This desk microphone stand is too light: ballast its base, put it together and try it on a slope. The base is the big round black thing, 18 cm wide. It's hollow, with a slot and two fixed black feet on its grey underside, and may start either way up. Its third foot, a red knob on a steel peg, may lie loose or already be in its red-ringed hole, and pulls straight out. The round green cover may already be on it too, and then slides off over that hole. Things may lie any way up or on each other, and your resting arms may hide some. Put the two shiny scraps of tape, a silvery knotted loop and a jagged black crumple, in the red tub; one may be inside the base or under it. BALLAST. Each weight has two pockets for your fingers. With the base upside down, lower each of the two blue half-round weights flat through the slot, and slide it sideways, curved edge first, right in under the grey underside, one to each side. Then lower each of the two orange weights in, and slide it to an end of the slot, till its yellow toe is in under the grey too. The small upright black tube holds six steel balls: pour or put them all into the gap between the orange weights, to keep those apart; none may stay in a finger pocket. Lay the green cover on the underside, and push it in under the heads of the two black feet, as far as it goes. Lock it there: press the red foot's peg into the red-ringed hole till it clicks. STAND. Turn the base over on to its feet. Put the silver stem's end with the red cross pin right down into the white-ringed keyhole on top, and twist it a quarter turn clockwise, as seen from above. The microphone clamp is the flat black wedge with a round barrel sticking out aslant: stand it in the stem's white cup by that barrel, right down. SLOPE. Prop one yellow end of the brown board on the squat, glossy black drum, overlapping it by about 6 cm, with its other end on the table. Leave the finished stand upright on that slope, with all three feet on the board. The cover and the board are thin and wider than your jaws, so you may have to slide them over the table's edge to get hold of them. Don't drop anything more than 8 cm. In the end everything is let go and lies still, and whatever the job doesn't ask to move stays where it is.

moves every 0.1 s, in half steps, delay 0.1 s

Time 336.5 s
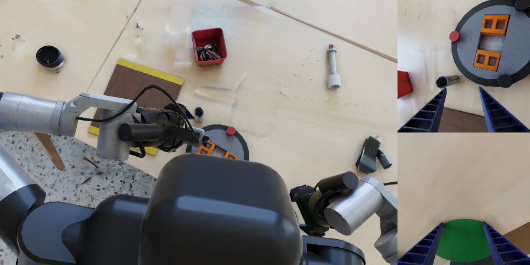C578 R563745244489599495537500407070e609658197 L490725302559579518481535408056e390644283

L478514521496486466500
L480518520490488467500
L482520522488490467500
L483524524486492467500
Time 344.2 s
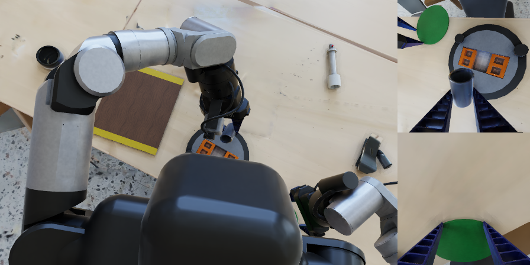C578 R563745244489599495537500407070e609658197 L516719296520582447407533518033e450631302

L500520502e492534503
L504520496
L502516498
L500512500
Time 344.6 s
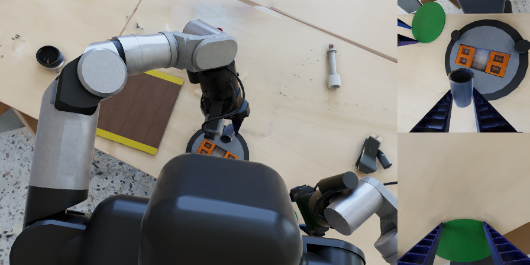C578 R563745244489599495537500407070e609658197 L516723296519582447407533518033e451636302

L500512502
L500512500500502500490
L500512500
L500510500e496518500
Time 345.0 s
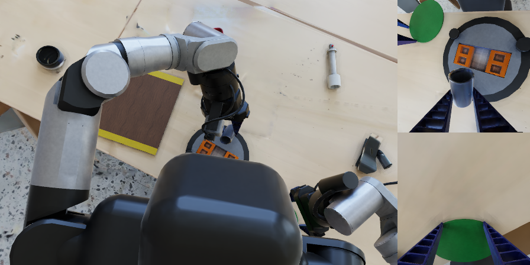C578 R563745244489599495537500407070e609658197 L516726297519583447407533519033e451638302

L498510500e494518501
L504502498
hold
hold
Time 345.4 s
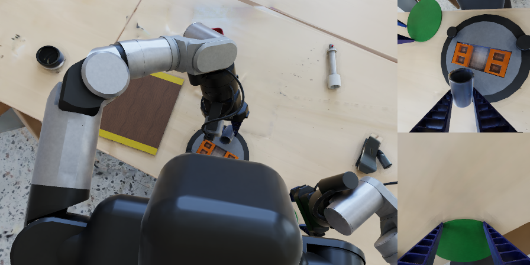C578 R563745244489599495537500407070e609658197 L516726297519582447407533518033e449638302

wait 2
L500504498513502493490
L498506498528502483490
L495504492530502483490
L495504489528504483490
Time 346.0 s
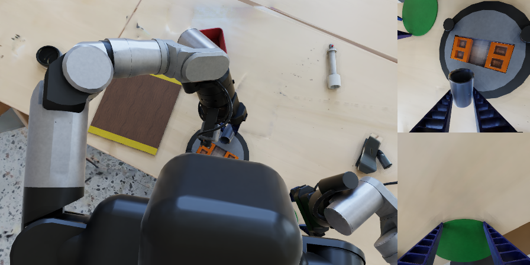C578 R563745244489599495537500407070e609658197 L516728298528589464411539525033e442632303

L497504490528504483490
L497504492527502485490
L499504492527502485490e470482497
L497504494525502487490e475484497
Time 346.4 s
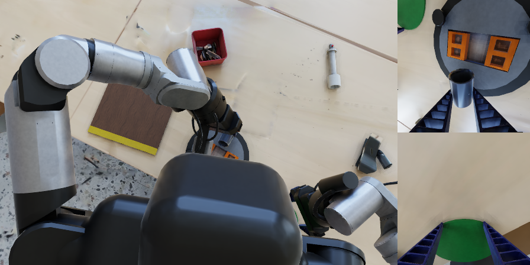C578 R563745244489599495537500407070e609658197 L516729299537591481416541534033e437625302

L501502488521502486490
L497502492521502488490
L493504491519502490490e478508500
L495506489519502490490e442558506
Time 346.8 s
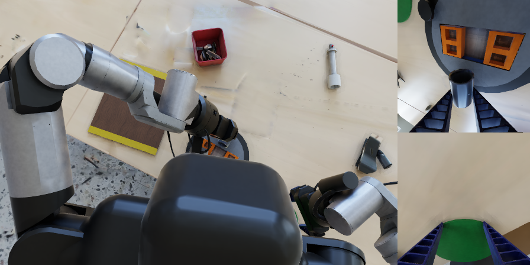C578 R563745244489599495537500407070e609658197 L516730298545589496420543542033e433624301

L499504490515500488490
L503500488511500491490
L501500494511500493490
L499500492509500493490e459556494
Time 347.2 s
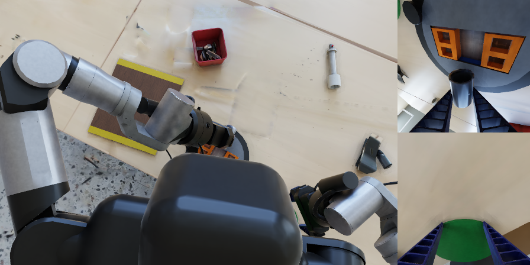C578 R563745244489599495537500407070e609658197 L516730298552585506423543547033e425634302

L497500494509500493490e461556492
L501500494509500491490
L501500494507500493490
L499502494506500495490
